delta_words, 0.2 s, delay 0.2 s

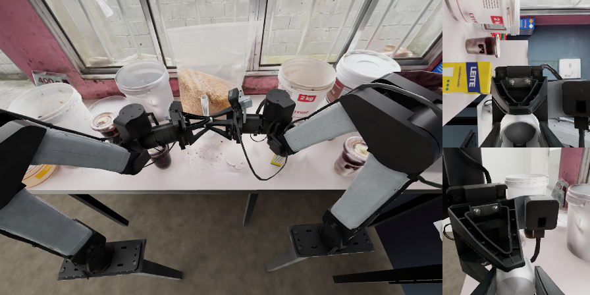R -41 379 380, -100 0 9, 9 1 100, 28. L -57 380 377, 94 1 34, 1 -100 1, 27. Camera 584, -3 80 60, 100 3 0

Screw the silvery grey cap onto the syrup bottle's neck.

R close 28 L open 39
